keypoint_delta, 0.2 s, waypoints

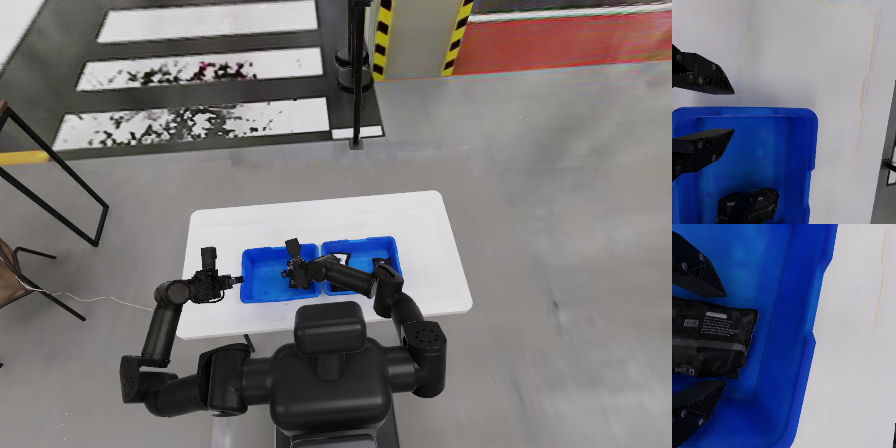R -184 1400 610, -17 88 44, 94 2 33, 89. L -404 1284 514, 12 89 43, 98 -18 9, 40. Camera 1422, -1 86 51, 100 1 0

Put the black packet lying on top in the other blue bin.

R499496500496499498505499500 L500500500504499500495501500
